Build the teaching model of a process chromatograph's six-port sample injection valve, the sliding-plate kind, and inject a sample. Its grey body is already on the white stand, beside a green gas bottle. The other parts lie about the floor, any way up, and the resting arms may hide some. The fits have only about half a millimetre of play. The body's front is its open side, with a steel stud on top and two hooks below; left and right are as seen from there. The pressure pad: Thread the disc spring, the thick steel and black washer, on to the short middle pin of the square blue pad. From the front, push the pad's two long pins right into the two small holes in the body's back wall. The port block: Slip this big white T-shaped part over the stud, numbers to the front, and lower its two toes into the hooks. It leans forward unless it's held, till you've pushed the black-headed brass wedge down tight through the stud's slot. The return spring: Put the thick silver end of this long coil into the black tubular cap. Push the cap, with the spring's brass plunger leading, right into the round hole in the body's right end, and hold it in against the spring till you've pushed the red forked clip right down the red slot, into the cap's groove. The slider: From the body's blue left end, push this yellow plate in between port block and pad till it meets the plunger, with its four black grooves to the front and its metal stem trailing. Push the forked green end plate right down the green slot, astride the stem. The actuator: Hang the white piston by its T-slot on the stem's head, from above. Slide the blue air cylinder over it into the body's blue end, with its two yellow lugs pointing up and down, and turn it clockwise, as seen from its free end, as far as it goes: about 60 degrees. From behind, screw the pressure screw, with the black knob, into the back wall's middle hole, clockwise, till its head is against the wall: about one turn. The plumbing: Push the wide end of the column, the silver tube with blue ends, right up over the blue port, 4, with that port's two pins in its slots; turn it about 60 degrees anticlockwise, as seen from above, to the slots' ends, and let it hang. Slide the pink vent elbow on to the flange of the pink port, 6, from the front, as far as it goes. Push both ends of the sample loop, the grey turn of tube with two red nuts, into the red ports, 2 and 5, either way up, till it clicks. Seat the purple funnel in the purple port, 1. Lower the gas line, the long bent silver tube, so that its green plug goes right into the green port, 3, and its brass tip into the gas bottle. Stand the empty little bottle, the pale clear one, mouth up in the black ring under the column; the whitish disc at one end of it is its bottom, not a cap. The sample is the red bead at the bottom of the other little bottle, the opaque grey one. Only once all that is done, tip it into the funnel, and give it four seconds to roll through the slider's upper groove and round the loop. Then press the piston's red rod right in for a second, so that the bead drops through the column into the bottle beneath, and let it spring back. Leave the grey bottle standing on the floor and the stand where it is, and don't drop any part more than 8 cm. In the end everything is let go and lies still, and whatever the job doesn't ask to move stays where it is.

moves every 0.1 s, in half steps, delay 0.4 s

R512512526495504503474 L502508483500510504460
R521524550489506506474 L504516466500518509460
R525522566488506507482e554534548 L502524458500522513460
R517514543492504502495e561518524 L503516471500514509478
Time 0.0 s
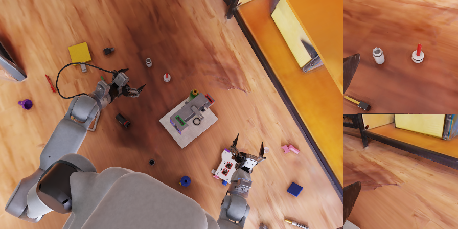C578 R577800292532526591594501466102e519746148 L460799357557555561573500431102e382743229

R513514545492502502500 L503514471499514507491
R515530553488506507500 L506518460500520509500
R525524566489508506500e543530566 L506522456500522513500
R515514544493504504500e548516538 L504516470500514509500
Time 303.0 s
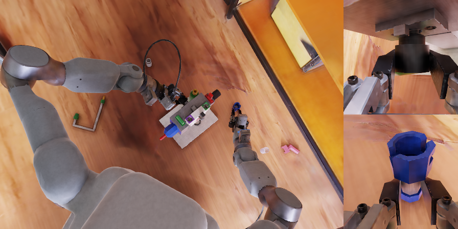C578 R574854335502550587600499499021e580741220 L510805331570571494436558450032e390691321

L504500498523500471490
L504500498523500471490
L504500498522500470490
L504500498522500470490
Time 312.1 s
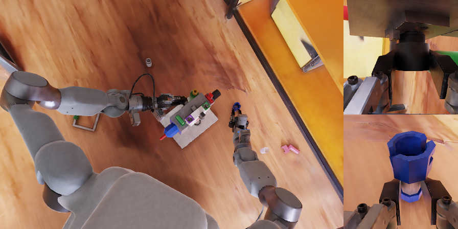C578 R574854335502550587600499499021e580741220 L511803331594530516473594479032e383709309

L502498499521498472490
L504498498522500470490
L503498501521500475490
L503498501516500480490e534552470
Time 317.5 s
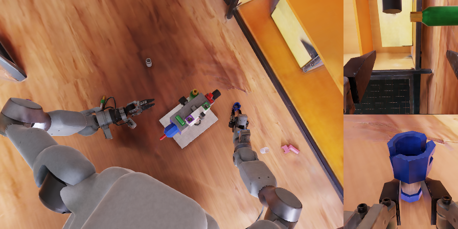C578 R574854335502550587600499499021e580741220 L476808331593506535494600498073e374719293

L425518500487488518500
L458506498491492509500
L460506497491492509500
L445512500489490513500
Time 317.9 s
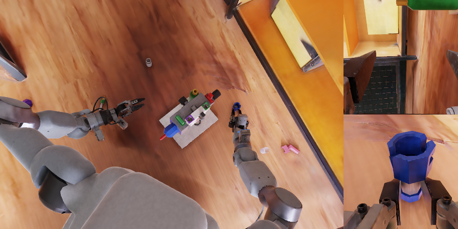C578 R574854335502550587600499499021e580741220 L464811332590517541485598491073e369712292

L426516502487488518500
L457510496492492511500
L460510494491492509500
L443514497487490514500
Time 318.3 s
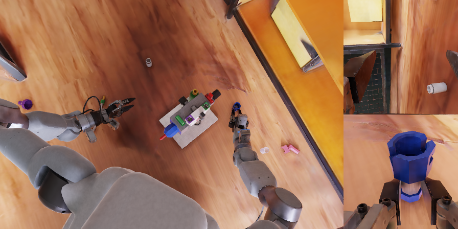C578 R574854335502550587600499499021e580741220 L453813333584528546477596482073e364705290

L425516500487488518500
L458510498491492509500
L460510494491494509500
L442514498489490513500
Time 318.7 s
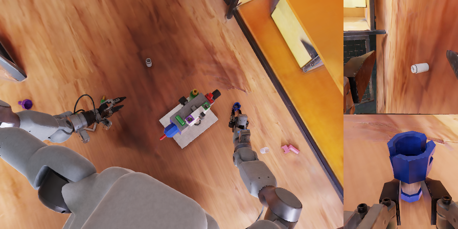C578 R574854335502550587600499499021e580741220 L442815334577539549470592474073e361698290

L423516501486486517500
L459512495491492509500
L459510495492494511500
L441514496488490516500
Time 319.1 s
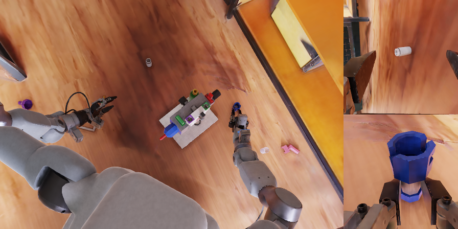C578 R574854335502550587600499499021e580741220 L431817335570550552464587466073e360691290

L425514500487486518500
L460510497491492509500
L460510497491494509500
L438514499489490513500
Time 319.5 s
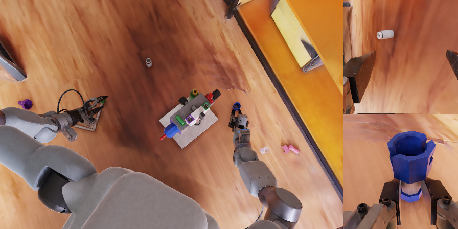C578 R574854335502550587600499499021e580741220 L419820335561560553459580457073e358686290

L424512503489486517500
L455510497492492511500
L460510497491494509500
L442514498487490514500
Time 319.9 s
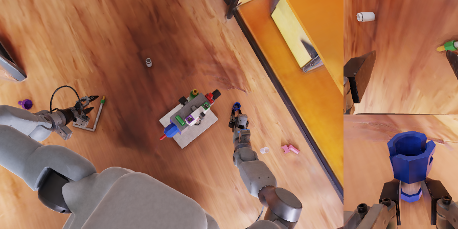C578 R574854335502550587600499499021e580741220 L408822336551568552455573448073e358681290

L425512504489486517500
L458506507494492510500
L457508505494492510500
L438510507490488515500
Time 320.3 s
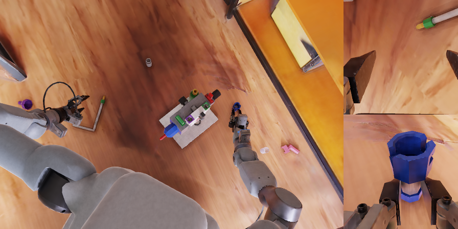C578 R574854335502550587600499499021e580741220 L396825335541577550452564440073e358677289

L422512508489488517500
L457506510494494510500
L456506508494492510500
L439510506489488513500
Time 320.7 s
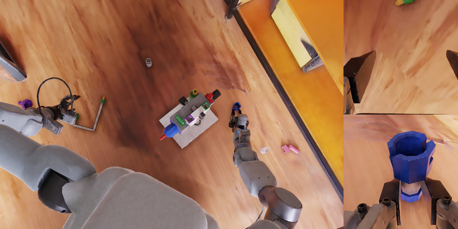C578 R574854335502550587600499499021e580741220 L385827335529583547452555432073e357674289

L423510510489488517500
L456504511494492510500
L456506508494492510500
L438512507490488515500
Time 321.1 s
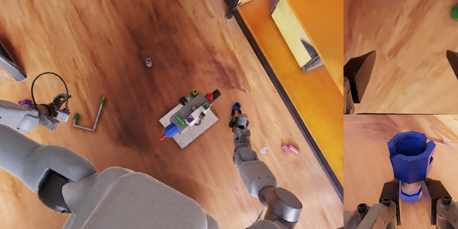C578 R574854335502550587600499499021e580741220 L374829336518589543452546425073e357672289

L424512512489486517500
L457506510496492509500
L457506510496494509500
L440514503490490515500
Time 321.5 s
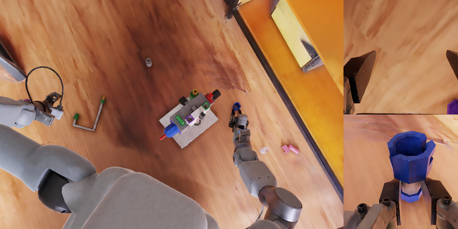C578 R574854335502550587600499499021e580741220 L362831336506593537454536419073e357672289

L426512511489486517500
L457506510494492510500
L456506511494492510500
L438512504490488515500
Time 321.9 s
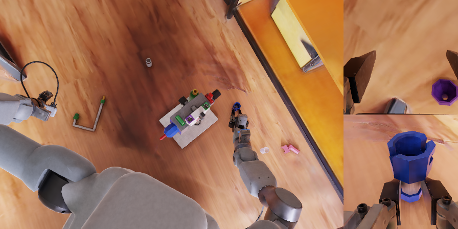C578 R574854335502550587600499499021e580741220 L351833337495595531457526414073e357673289

L431510510491488516500
L456506511494492510500
L465506510497494506500
L464506506495494507500
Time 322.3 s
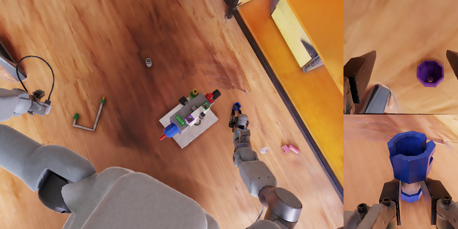C578 R574854335502550587600499499021e580741220 L340835337484596523461516409073e358676289

L463506504496494509500
L472504506497494506500
L477504503496496505500
L481504506497498504500e498516492
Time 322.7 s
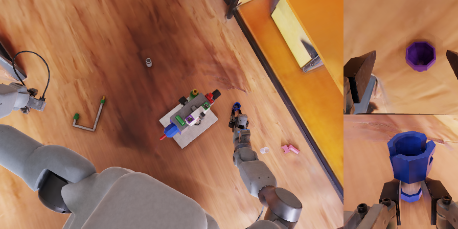C578 R574854335502550587600499499021e580741220 L330836338476595517466508406073e358681290

L484504504497498504500e498516492
L483504498497496504500
L484504500497496504500
L483504498497498504500
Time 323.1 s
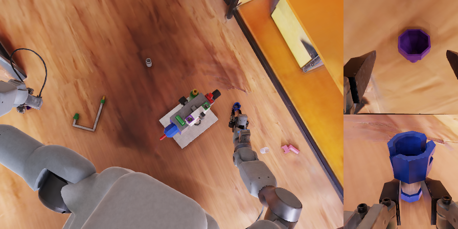C578 R574854335502550587600499499021e580741220 L325837339471595514469504405073e359684290

L489502501
L496500502
hold
hold
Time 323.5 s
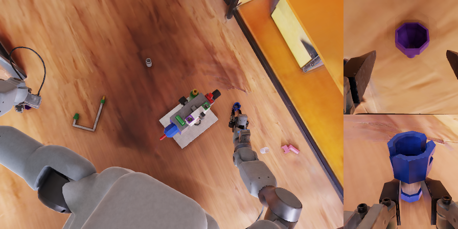C578 R574854335502550587600499499021e580741220 L322838339469594511471502404073e358686289

hold
L491528500498498501500
L484550500498496501500
L482552501
L478530505501496502500
L480522504
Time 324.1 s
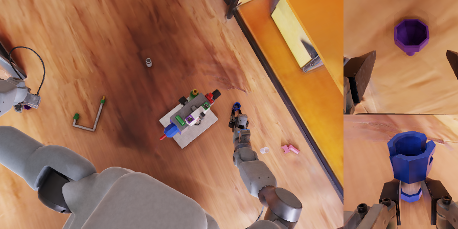C578 R574854335502550587600499499021e580741220 L320839339468594511471501404073e359688289

L486522503
L490522503
L489516504
L489512504
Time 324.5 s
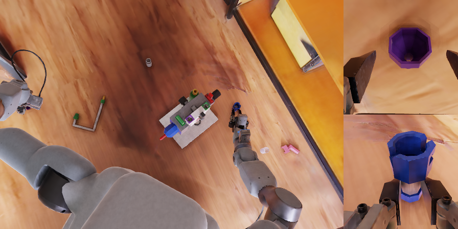C578 R574854335502550587600499499021e580741220 L318847339468594509473500404073e361698289

L490510503
L492510502
L492512502
L494512501
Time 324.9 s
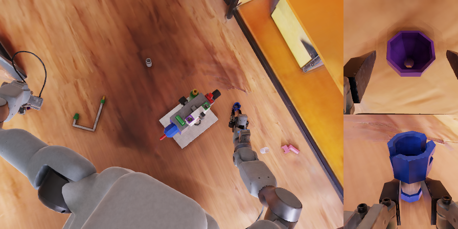C578 R574854335502550587600499499021e580741220 L317852339468594509473500404073e363704289

L496506500500500500460
L496500500500500500460
L496498500500500500460
L498500501500500500460
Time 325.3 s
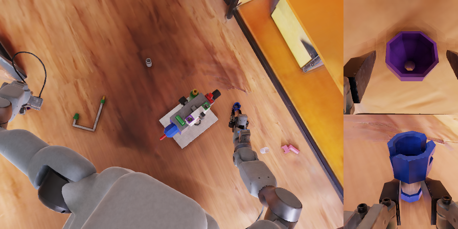C578 R574854335502550587600499499021e580741220 L316854340467594509473500404073e364707289

L498500501500500500460
L497500499500500500460
hold
hold
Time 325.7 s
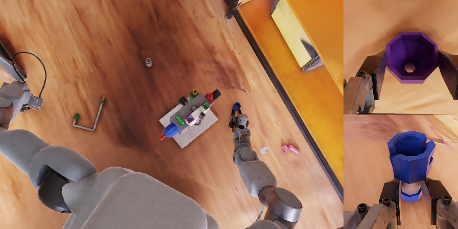C578 R574854335502550587600499499021e580741220 L315854340468594509473500404050e364707289

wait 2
L499488498
L500476500
L509454500499500498490
L524440494498502496490
L531438494497502495490
L553458489494502489490
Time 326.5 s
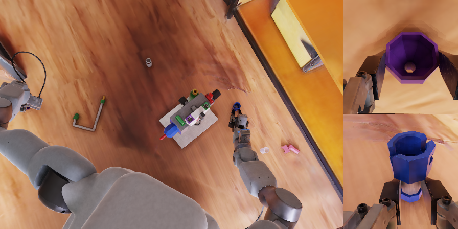C578 R574854335502550587600499499021e580741220 L315853340468594509473501404050e364705289

L569472490495502487490
L578476489494504485490
L553484492495504491490
L550482496497502490490
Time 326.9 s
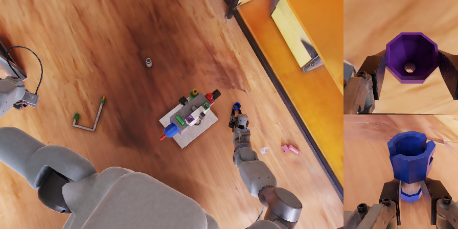C578 R574854335502550587600499499021e580741220 L318841340470595508473500404050e360692289

L562478493496502489490
L571472496495502487490
L553482496497502490490
Re497506490 L553480496497502490490
